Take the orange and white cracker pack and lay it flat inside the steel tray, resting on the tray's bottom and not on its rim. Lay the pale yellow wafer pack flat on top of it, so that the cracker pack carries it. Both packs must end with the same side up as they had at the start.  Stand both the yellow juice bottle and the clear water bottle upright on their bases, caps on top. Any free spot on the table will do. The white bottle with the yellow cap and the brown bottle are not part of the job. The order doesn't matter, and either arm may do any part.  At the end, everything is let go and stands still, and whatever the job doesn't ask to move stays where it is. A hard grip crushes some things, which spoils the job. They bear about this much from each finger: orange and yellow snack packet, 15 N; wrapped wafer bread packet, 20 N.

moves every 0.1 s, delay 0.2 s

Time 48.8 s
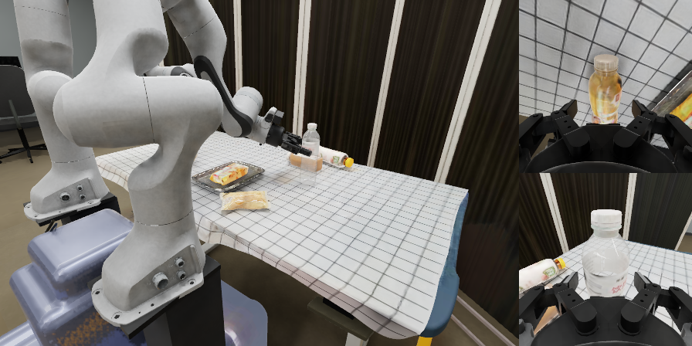C523 R547570470593533485484500401085e443459418 L420585512488593466595501469085e377443464

R473492503 L499532493502503498500
R462487503 L500523496502502498500
R455484503500501503500 L500516498502502497500
R459486500499501503500 L501512500502502497500
R458487495499501507500 L501510500502502498460
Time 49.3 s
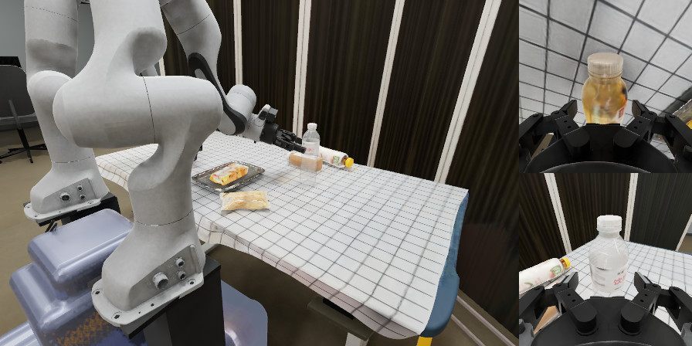C523 R538567473594532487486501401085e442456414 L419595509487593465595502469085e382446468

R457489490498501510500 L501509500502502498460
R468493489498501509500 L501509500502502498460
R469498481498500514500 L501509500502502498467
R469504475498498518500 L500509500501502498477
R468511466498497524500 L500509500501502499477
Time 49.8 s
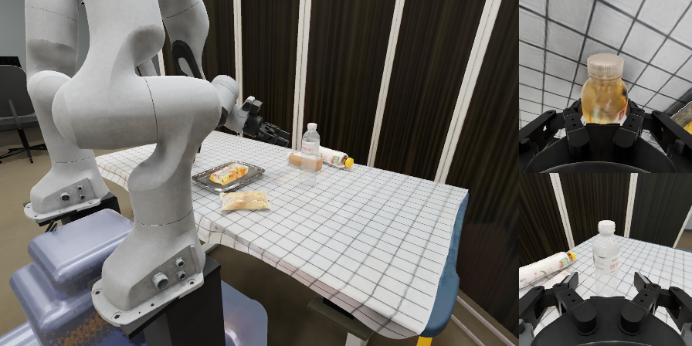C523 R525562473592538488487500401085e443449404 L419596509488593466595501469061e382446468

R466516462499496529500 L500509500501502499477
R465519461500495532500 L499505499
R467520460501495534500 L499500499
R469519461501495533500 L499485499
R469517462501496532500 L499470498
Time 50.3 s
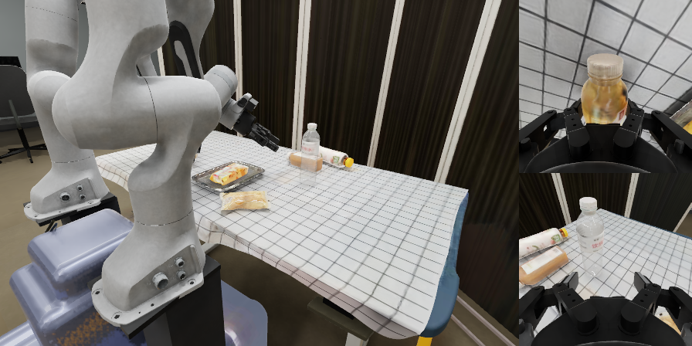C523 R515567462579560492493495400085e453441389 L419596509488593466595501468061e382445468

R475512471501497526500 L498468498
R476511476501497524500 L497455498
R477511478501496523500 L495445497
R478511479501496522500 L493441497
R476513474501496524500 L492444498
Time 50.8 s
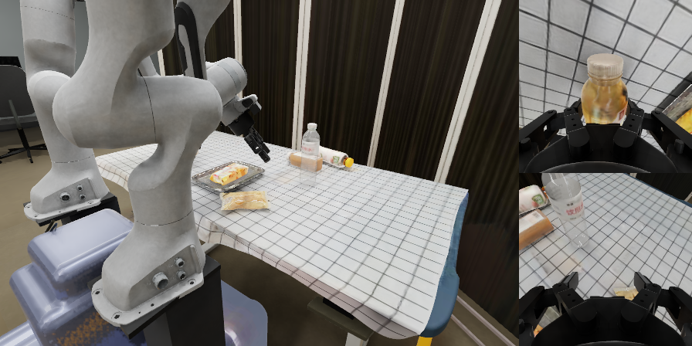C523 R506572450559581495500494400085e466438371 L421589509489594466594499467061e378443464

R473514470502496527500 L492449499
R470515467502495530500 L491464499
R469514466503495531500 L491476499
R477508477503496524500 L490485499
R478508481504497522500 L490489499500499503490
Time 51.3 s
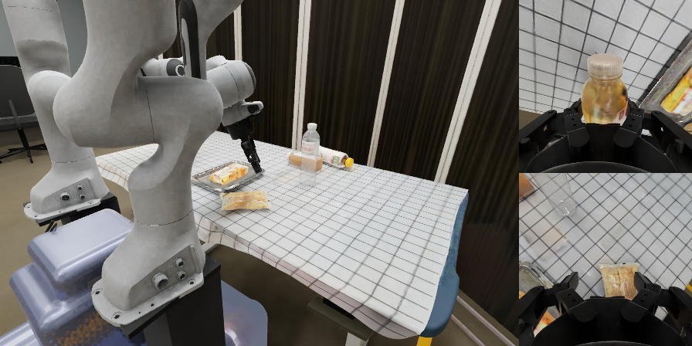C523 R498578439533594496507493401085e473439358 L421575509491594467594497467061e370439458

R480508485504497519500 L490490499500500503490
R482510486503498518500 L492490500
R489507490503499513500e513509480 L495491501
R493507493503499511500e511507487 L498494500
R494507496503499509500 L500497500
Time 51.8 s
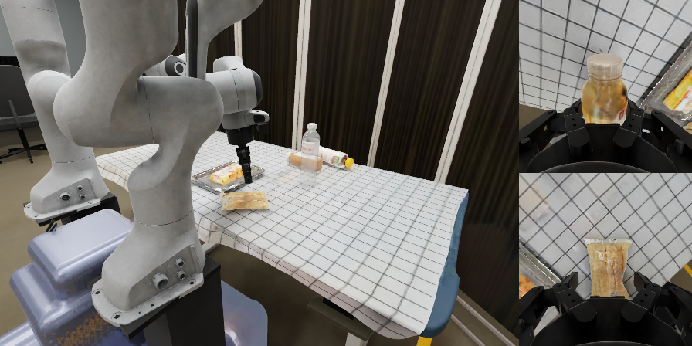C523 R490582431513599497512496401085e480442346 L419574508488593467594500467061e369439456

R494508498503499508500
R495508499502500507500 L500502499
R496507500502500506500 L500502500
R499507502502500505500e506501507 L501502500
R500508503502500504500e505500510 L501502501
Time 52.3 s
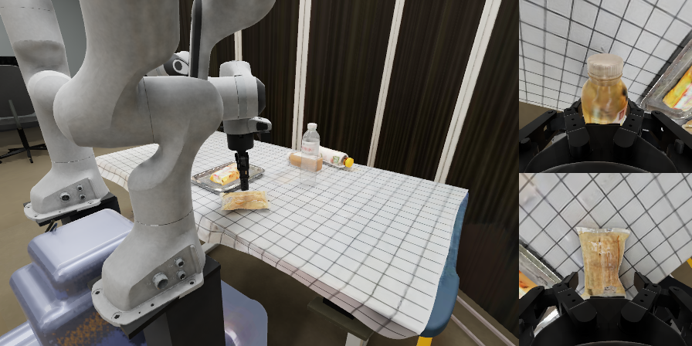C523 R488585428504600499514498401085e483444343 L418572508488594467594500467061e367438455

R502508503501501503500 L502501501
R504506504 L502501501
R506504504 L502501501
R508502504 L502501501
R509501504 L502501501
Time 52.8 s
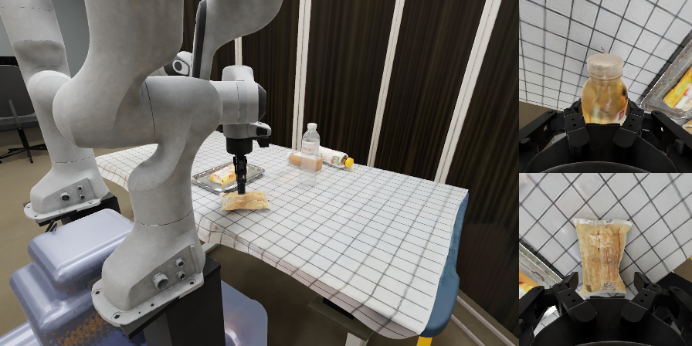C523 R485587428500600499514499401085e485445344 L418572508488594467594500467061e367438455

R510501504 L502501501
R510501504 L502501501
R510501503 L502501501
R508501502 L502501501
R505501502 L501501501
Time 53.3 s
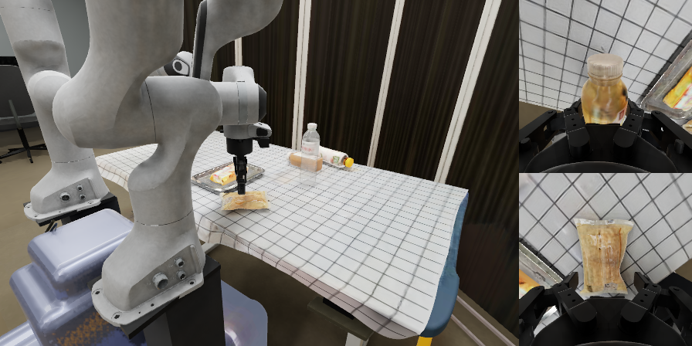C523 R486588428500600500514500401085e485445345 L418572508488594467594500467061e367438455

R502500501 L501501502
L501501502
L501501502
R498499501 L501501502
R498499501 L501500502
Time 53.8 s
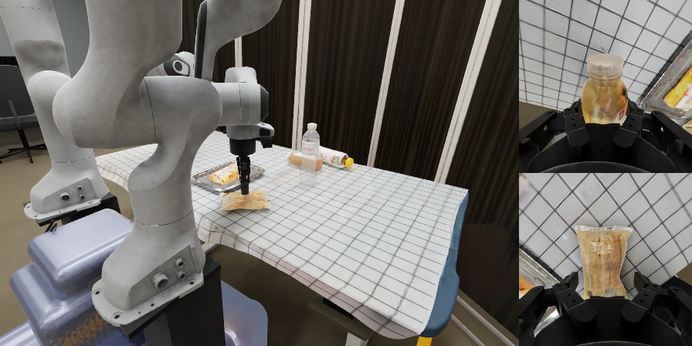C523 R488588429501600500514499401085e484444348 L419573508488593467594500467061e367438456

R498499501
hold
hold
hold
hold
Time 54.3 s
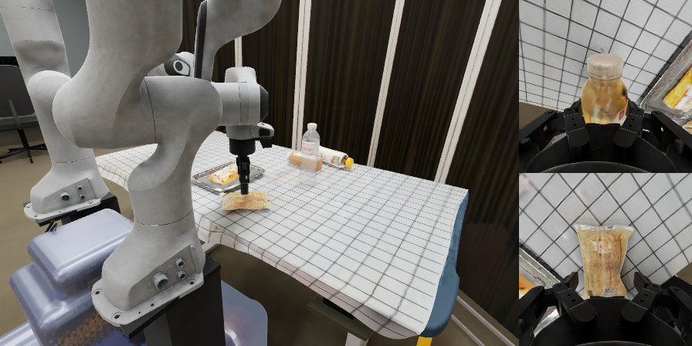C523 R488588429501600500514499401085e484444348 L419573508488594467594500467061e368439456

R499500500500500502500 L500500501501501498490
R499501501500500503500 L501500502502502497490
R498504501500500506500 L502499505504505493490
R498506501500500508500 L502498507505508489490
R497509501499500509500 L501497509507511485490
R497510502500500509500 L500495509508513481490
R498511502500499506500e519508508 L499492509508514478490
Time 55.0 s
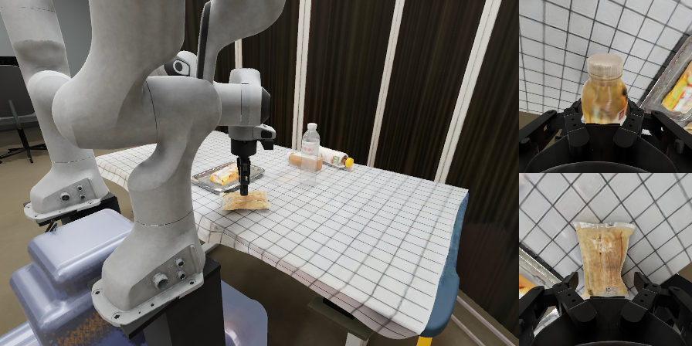C523 R487589429494600499514499401085e487445349 L421573512493596473591496459061e367438455

R499513502500499504500e517507511 L498490509508515477490
R499513502 L498489509509515477490
R500514502 L498489509510515477490
R501512501 L499490509510515477490
R503511500 L500490509510515477490
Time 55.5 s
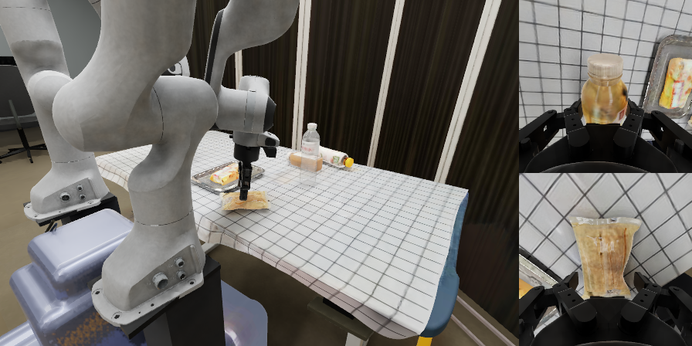C523 R486594430487599498513500401085e492447353 L423572519513598482578479441061e363438453

R505510498 L501491509510516477490
R506510498500499497500e504501510 L503491509511516477490
R506510497500499497500e504502509 L504491509511516477490
R506509498500500497500 L504491510511515478490
R504509499 L504491511511515478490
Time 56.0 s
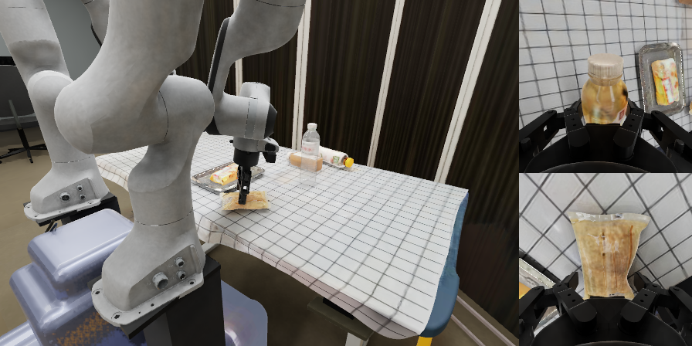C523 R485597430486599498515500401085e495448357 L425570525536592488557468424061e360437453

R503508499501501497500 L505492512511515478490
R503508499501501497500 L506492512511516478490
R503508499500501497500e507504505 L508492513510516478490
R504507499500501497500e507504503 L510492516510516478490
R503505500 L510492519510516478490
